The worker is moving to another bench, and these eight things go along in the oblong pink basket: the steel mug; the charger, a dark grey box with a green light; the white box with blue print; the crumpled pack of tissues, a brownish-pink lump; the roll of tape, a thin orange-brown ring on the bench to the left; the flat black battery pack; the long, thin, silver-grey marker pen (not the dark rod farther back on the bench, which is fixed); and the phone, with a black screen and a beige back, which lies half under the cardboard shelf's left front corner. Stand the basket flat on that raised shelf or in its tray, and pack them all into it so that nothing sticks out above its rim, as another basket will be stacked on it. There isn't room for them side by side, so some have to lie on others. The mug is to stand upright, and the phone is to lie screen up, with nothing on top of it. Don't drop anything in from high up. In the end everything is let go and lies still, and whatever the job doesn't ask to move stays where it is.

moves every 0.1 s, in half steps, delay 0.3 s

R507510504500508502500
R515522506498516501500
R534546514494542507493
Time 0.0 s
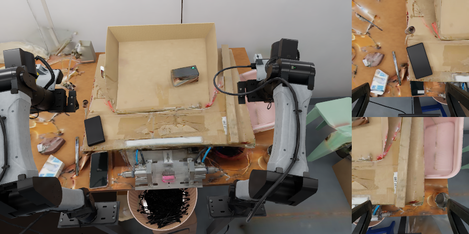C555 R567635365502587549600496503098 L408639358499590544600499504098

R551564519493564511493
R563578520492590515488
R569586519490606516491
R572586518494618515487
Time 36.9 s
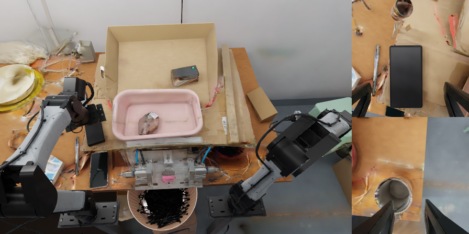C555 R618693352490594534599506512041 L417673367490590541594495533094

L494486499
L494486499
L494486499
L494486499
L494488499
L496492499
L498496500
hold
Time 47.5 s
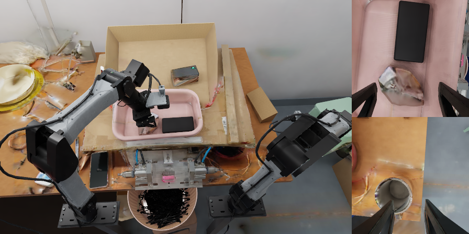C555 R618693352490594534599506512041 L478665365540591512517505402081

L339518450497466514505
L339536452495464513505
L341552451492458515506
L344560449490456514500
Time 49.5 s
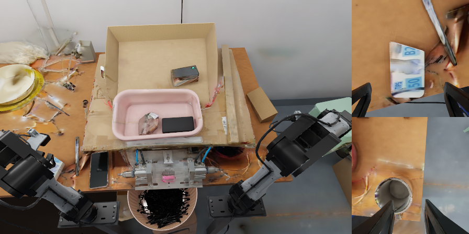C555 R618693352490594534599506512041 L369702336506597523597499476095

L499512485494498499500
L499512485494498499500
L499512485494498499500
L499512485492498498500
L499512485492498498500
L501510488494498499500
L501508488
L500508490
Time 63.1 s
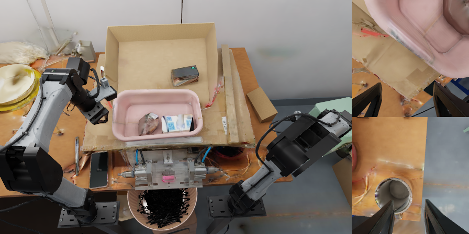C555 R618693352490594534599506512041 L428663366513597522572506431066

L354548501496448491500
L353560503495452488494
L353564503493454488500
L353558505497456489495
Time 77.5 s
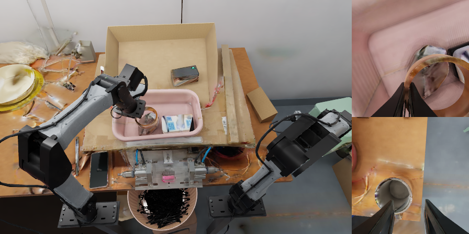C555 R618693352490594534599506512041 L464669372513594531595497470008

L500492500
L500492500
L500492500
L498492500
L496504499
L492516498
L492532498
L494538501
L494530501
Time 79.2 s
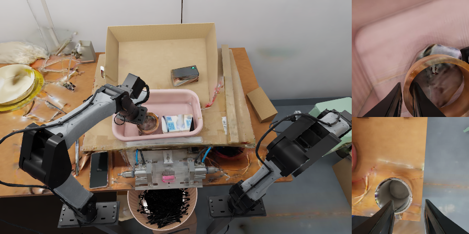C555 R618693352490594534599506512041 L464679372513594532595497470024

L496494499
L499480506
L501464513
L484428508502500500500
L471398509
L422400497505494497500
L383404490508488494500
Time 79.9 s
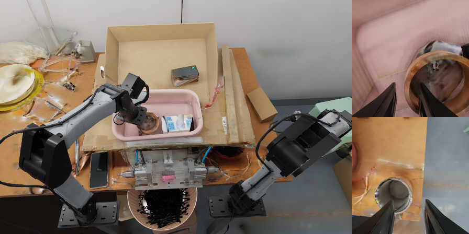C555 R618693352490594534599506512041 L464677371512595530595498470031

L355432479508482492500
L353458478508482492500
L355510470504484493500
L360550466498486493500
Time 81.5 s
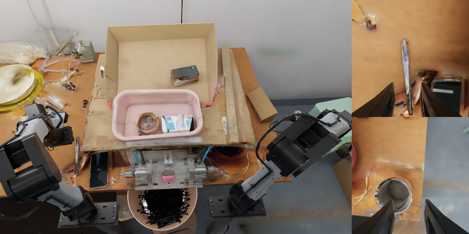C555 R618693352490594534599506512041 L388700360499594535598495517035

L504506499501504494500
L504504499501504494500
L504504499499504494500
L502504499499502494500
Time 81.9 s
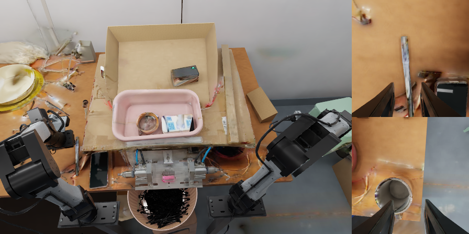C555 R618693352490594534599506512041 L388705359500594535598494516035

L502504499501502494500
L502504499501502494500
L502504499501502494500
L502504499
L502504499
L502504499
L504504499
L504502501
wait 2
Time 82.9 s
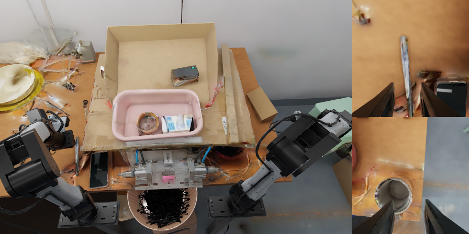C555 R618693352490594534599506512041 L388705359502594535598492516035

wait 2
R500506502500492500500
R498514501500484500500
R493532502500462500500
R491548504500446500500
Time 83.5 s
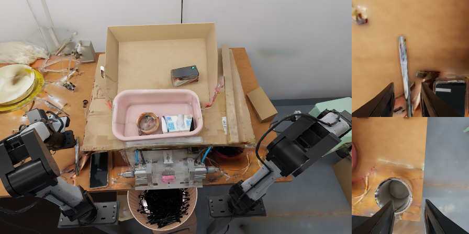C555 R618693352490594534599506512041 L389705359503593535598491515035

R492556506500448500500
R498556508503458497500
R500556508505472497500
R495562505502482499500
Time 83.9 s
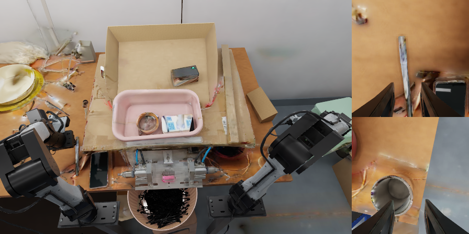C555 R617699352484594530596507527041 L389705359503593535598491515035

R484560498499490506500
R483548496498494508500
R486530499499496506500
R486518499
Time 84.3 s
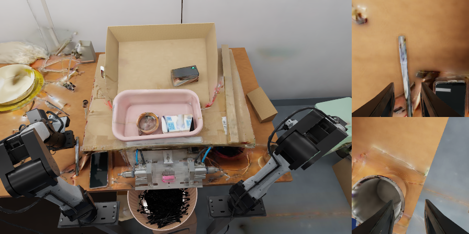C555 R619707353484594530592503539041 L389705359503593535598491515035

R486514499499496504493
R486514499499496504493
R486514499499496504486
R486514499499496504486
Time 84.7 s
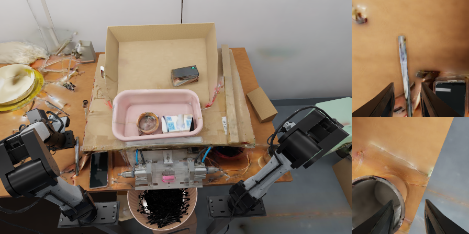C555 R619710353483594530592504540039 L389705359503594535598491515035

R486514499499496504486
R490512500499498504487
R492508498500498502489
R496506499500500502492
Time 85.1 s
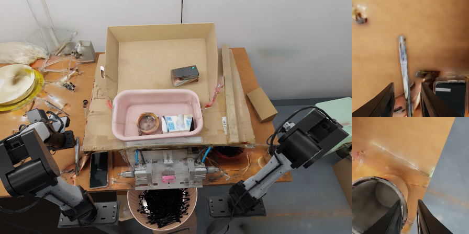C555 R618711353482594530591504541020 L389705359503594535598491515035

R496504499500500502493
R496504499500500502495
R496504499500500502495
R496504499
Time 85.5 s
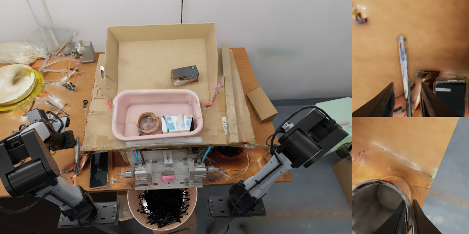C555 R617712353481594530591505541010 L389705359503594535598491515035

R498504500
R498504500
R498504500
R498504500
R498504500
R498504500
R498504500
R501492502
R506478508
R506448510498502500492
R505418514
R504374526500510490492
R500336533500516484492
R486312540499524479492
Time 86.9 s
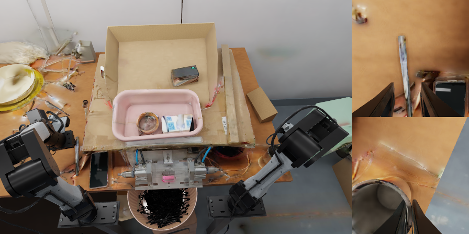C555 R615710351476593526590512541010 L389705359503594535598491515035

R478310540499530477492
R451328533497532479492
R431342528497532481492
R406362524497528481492
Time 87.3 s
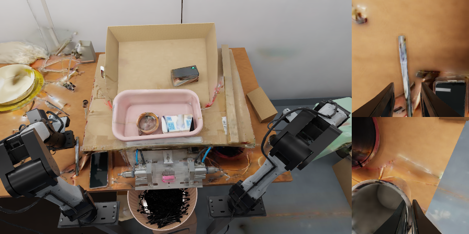C555 R609690355477595522591514538010 L389705359503594535598491515035

R393376525499524479492
R381392524501522480492
R375402523505520481492
R373408520509522482492
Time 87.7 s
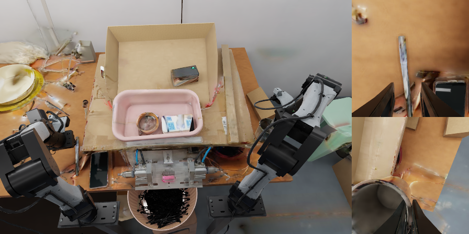C555 R594670360483597517594511532010 L389705359503593535598491515035

R373408520511522482492
R373410522516524483492
R373412524520526486492
R373422524523528491492
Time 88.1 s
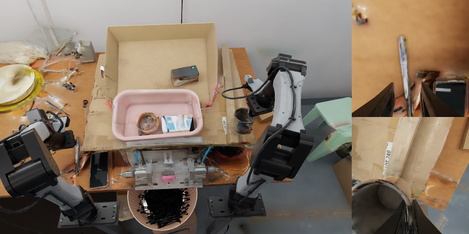C555 R569660364489599513594506534010 L389705359503593535598491515035

R372432528524530494492
R371448532523532497492
R370456534523534499492
R370462536524538504492
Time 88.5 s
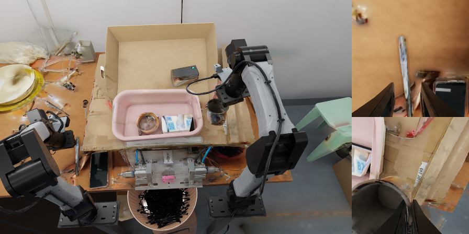C555 R543650368494598519594499535010 L389705359503593535598491515035

R367464537525538506492
R367468539529540509492
R366468541530538513492
R366470541533538518492
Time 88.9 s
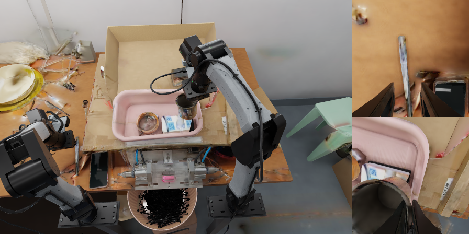C555 R516648372496597524595497530010 L389705359503593535598491515035

R366470543534538523492
R372476543535534527492
R378482544536532531492
R411492536527526523492
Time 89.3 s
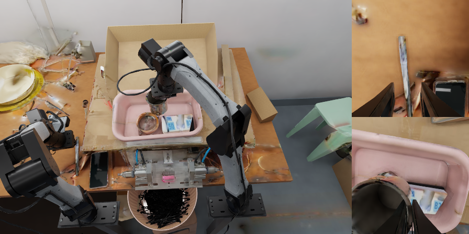C555 R489649377495594533598499520010 L389705359503593535598491515035

R438498528521520515492
R474494522514516510492
R495488519511514505492
R509476515512512503492
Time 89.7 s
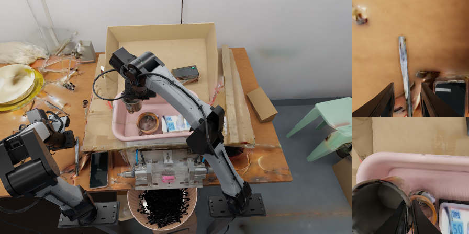C555 R468655382488590543599508512010 L389705359503593535598491515035

R509474515512512503492
R509470513512510503492
R509470513512510503492
R507468512511510505492
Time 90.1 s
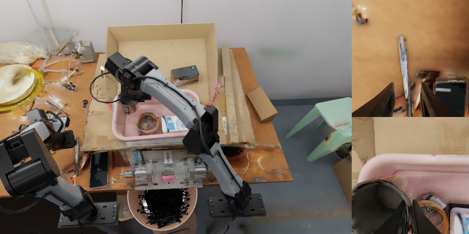C555 R465658383488589543599508510010 L389705359503593535598491515035

R507466512511510505492
R508466510511508505492
R507464512511508505492
R510462511513508505492
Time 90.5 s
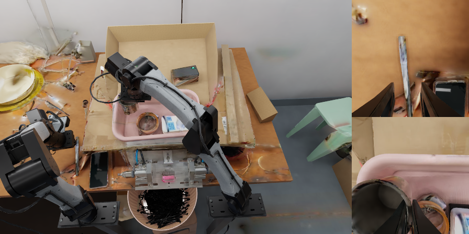C555 R465659383489589543599508509010 L389705359503593535598491515035

R507462512513508505492
R510462511511508505492
R510462509511508505492
R510460511513508505492
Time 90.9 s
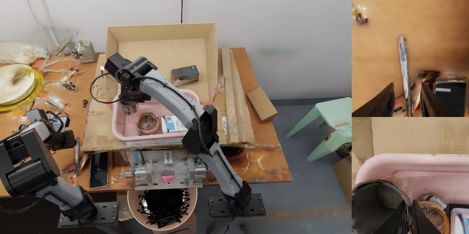C555 R464659383489590543599508509010 L389705359503593535598491515035

R510460511513508505492
R510460511513508505492
R510460511513508505492
R510460511513508505492
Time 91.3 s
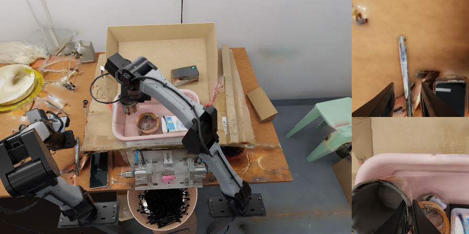C555 R464659383489590543599508509010 L389705359503593535598491515035

R510460511513508505492
R510460511513508505492
R508462508511508505492
R507464506509506506492
R503466503507504506492
R504470501505502505492
R502472500505502505492
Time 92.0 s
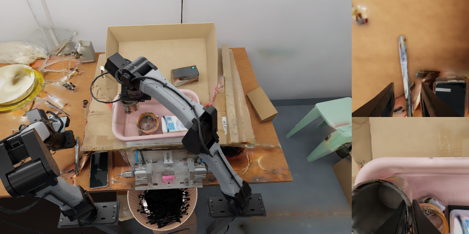C555 R465659384491589546600507507010 L389705359503593535598491515035

R502480500
R502480500
R503494497500500500492
R501508494497500497492
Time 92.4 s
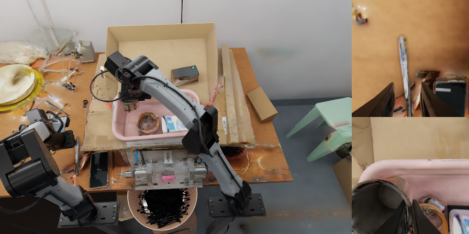C555 R465657385490588547600508506010 L389705359503593535598491515035

R503536497492500492492
R502564499487500486492
R504584501487500486492
R501592502490500489492
R506574499492500492492
R511534497
R507500498
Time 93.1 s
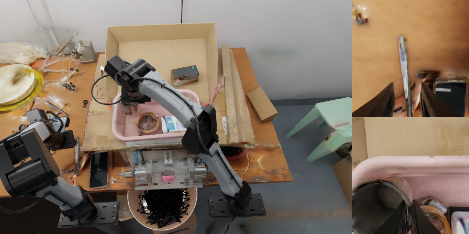C555 R465665385494590544600504506010 L389705359503593535598491515035

R507500498
R507498498498498501520
R507498498498498501520
R507498498498498501514
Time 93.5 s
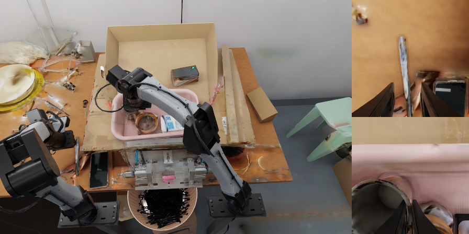C555 R465673385497591542600501505010 L389705359503593535598491515035

R507494498
R507492498
R507492498
R501482502
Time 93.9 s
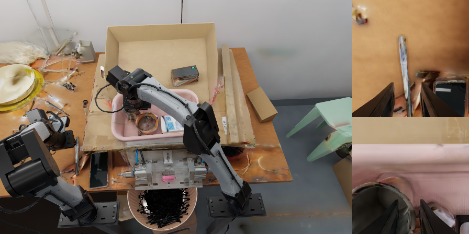C555 R465674385497591542600501505028 L389705359503593535598491515035

R496470507
R497440512503494505500
R498432516504488507500
R531438534503456495513
R557442553505426487513
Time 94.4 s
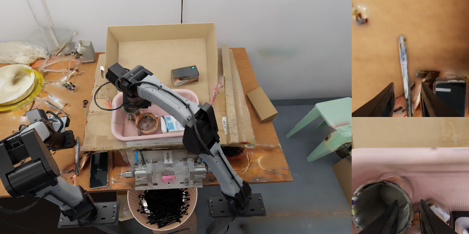C555 R465668385495590543600502505028 L389705359503593535598491515035

R588454571508402475517
R596442571513386474512
R590442559519376474517
R579450555525370475512
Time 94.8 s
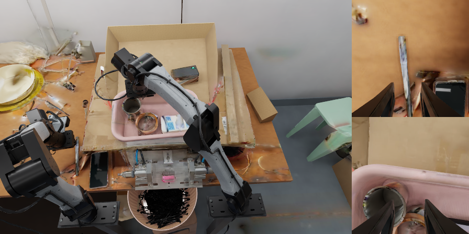C555 R470659392488589544597501524043 L389705359503593535598491515035

R573452553534368478516
R571446555544368482511
R574448551550370479516
R574458549555374478511
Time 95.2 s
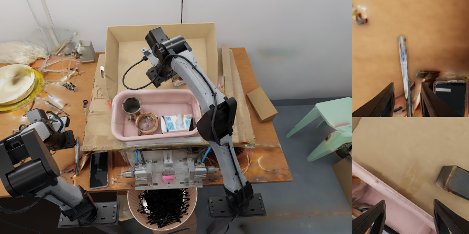C555 R488654406478588542572486568066 L389705359503593535598491515035

R570470550557382477515
R564480549559388477510
R543508535544410482508
R524536527526428486500
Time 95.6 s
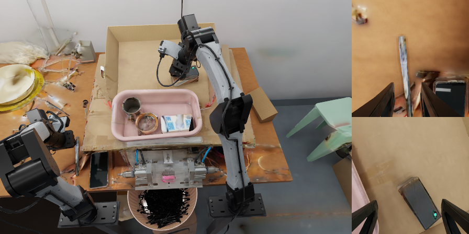C555 R504649418463581545524462589086 L389705359503593535598491515035

R505552512508452492500
R493560504497468497500
R490542498494480501500
R492530498493488502500
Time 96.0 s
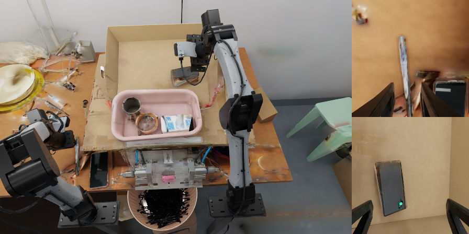C555 R514647425454575547486442580096 L389705359503593535598491515035

R494528499493490504500
R494528499491492504500
R494528499491492504500
R494526499493494504500
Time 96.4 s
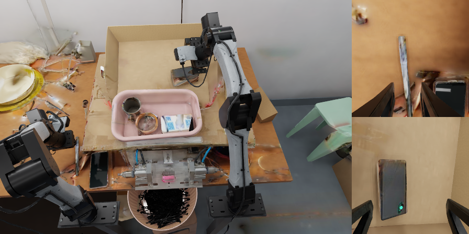C555 R514650425452576544478441578096 L389705359503593535598491515035

R494518501495494505500
R496516499495494505500
R497514495495494505500
R497514495493494504500
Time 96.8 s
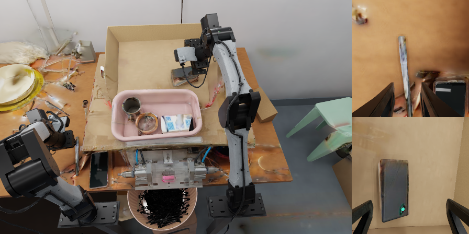C555 R514652425452577543478442579096 L389705359503593535598491515035

R495514495493494504500
R495512497495494505500
R496512501497494505500
R496514501495494505500
R496514499495494505500
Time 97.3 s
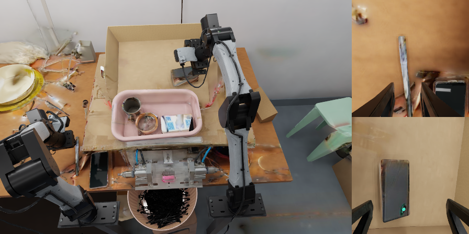C555 R514652425453577542478443579096 L389705359503593535598491515035

R494512501497494505500
R494514499495494505500
R496514499495494505500
R496514499495494505500
R496514499495494505500
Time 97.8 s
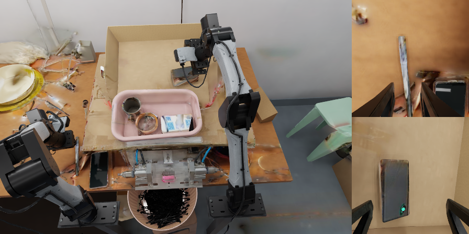C555 R514652425452577543478443579096 L389705359503593535598491515035

R494514499495494505500
R494514499495494505500
R494512499497494505500
R496510499497496505500
R496510499497496503500
R497510497495496503500
R497512497495496503500
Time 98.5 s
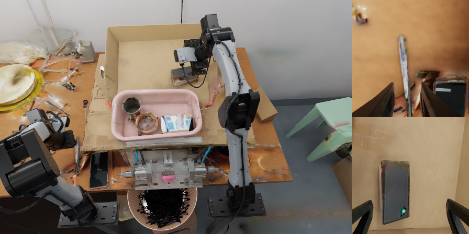C555 R513653425451577542477443579096 L389705359503593535598491515035

R496524501493496502500
R493538504491498502500
R492566508484498500500
R491592512478500499500
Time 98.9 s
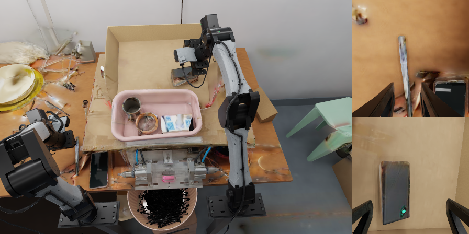C555 R513653425451577541477443579096 L389705359503593535598491515035

R495606513480500499500
R497596512486500499500
R500570502492500500500
R501546496494500501500
